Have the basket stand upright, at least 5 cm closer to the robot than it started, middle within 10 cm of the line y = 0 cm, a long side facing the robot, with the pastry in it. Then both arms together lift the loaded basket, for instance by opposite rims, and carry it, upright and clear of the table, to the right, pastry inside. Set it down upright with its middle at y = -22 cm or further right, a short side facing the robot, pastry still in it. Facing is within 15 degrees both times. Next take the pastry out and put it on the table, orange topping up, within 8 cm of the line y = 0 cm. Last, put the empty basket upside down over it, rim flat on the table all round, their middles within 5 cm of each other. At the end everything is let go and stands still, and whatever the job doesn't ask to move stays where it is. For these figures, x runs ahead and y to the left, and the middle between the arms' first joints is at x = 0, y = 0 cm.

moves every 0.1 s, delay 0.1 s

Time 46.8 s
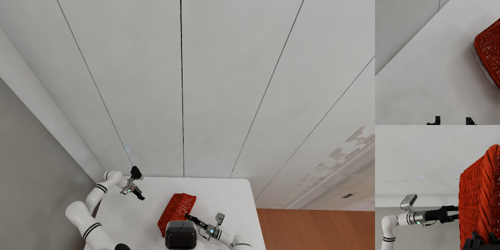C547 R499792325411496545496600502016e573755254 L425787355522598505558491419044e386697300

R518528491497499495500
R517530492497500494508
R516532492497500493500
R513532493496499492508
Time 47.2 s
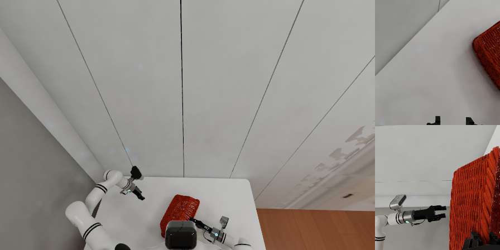C547 R507804322411504545504600498020e575755259 L425787355522598505558491419044e386697300

R511530494496499492500
R507521496497500495500
R505518496498500495500
R504518497498499495500
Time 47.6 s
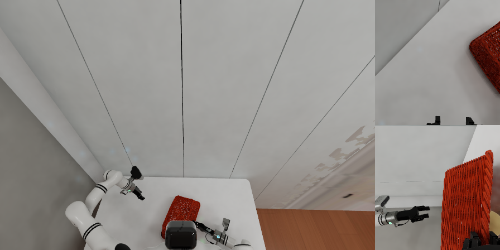C547 R509811321411511545510599496020e575755261 L425787355522598505558491419044e386697300

R505519496497499495500
R504516497498500495508
R502511498499500497500
R502510497498500497500
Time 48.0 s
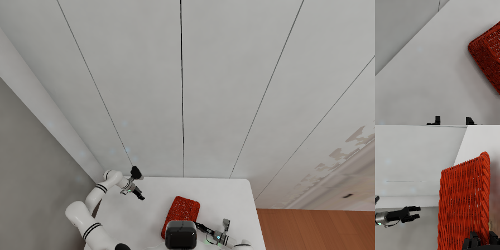C547 R511817320412517545516599493021e575755263 L425787355522598505558491419044e386697300

R501508498498499498500
R502510497498499497500
R501510497499499497500
R501510496499500497500
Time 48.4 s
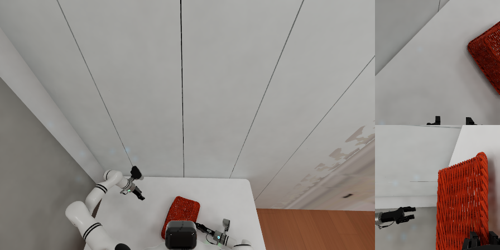C547 R511819321412519544518598493022e575755263 L425787355522598505558491419044e386697300

R501510496498500497500
R500508496498499498514
R500506496498499499506
R499502497
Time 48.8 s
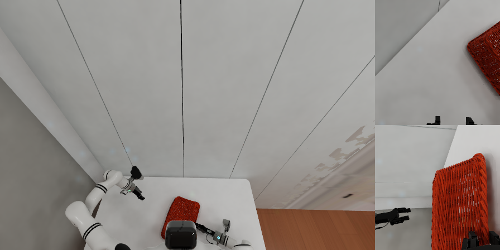C547 R512821320413522544520598491030e575755263 L425787355522598505558491419044e386697300

R499501497
R499502497
R499502497
R499500498
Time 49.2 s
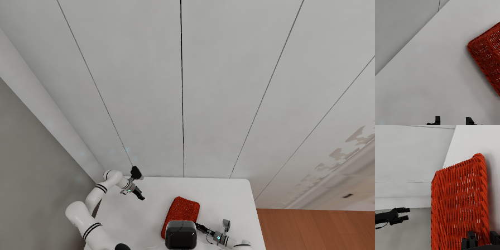C547 R512821320413522544520598491028e575755263 L425787355522598505558491419044e386697300

hold
R501501498
hold
hold
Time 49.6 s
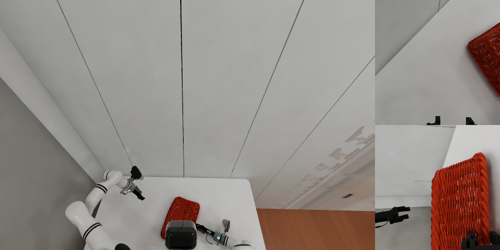C547 R512821320413522544520597491028e575755262 L425787355522598505558491419044e386697300

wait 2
R506500497500500498500
R511500494499500497500
R518494491498500496512
R520487490498500496512
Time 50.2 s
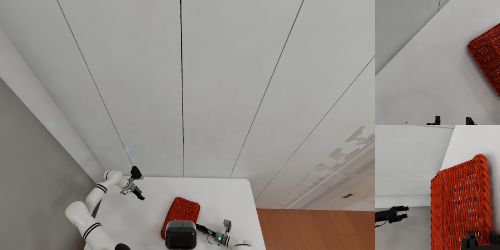C547 R515820318413525543523597489032e579752256 L425787355522598505558491419044e386697300

R524481488498500495508
R526478486497500495500
R522481489498501495523
R517488491499501496523
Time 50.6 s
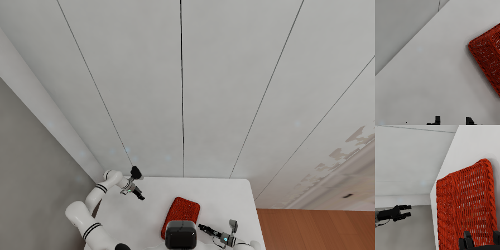C547 R523810314415531542528595487047e587746246 L425787355522598505558491419044e386697300

R508495494500500498515
R504500498
hold
hold
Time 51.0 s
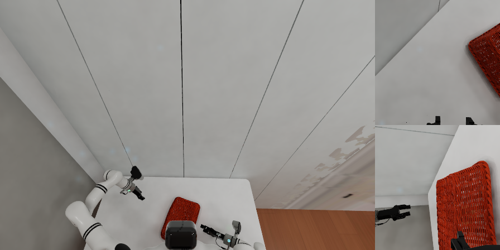C547 R525809313415532542529595486062e589743242 L425787355522598505558491419044e386697300

hold
hold
hold
hold
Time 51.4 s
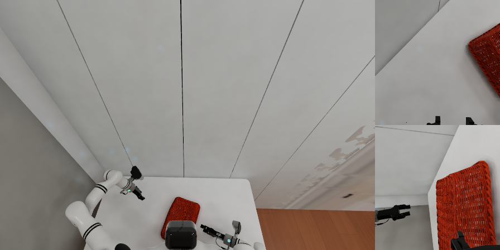C547 R525809313415532542529595487062e589743242 L425787355522598505558491419044e386697300

hold
hold
hold
hold
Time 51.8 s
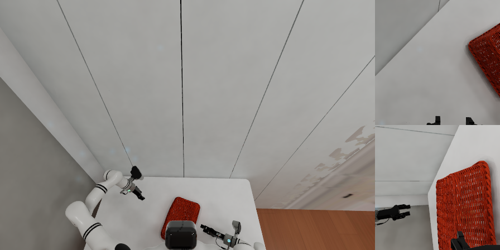C547 R525809313415532542529595487062e589743242 L425787355522598505558491419044e386697300

hold
hold
hold
hold
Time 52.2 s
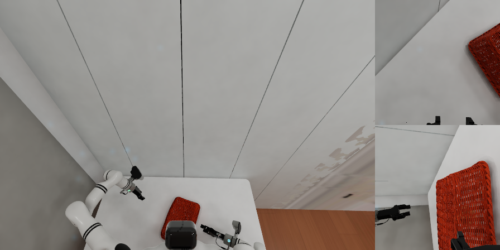C547 R525809313415532542529595487062e589743242 L425787355522598505558491419044e386697300

done
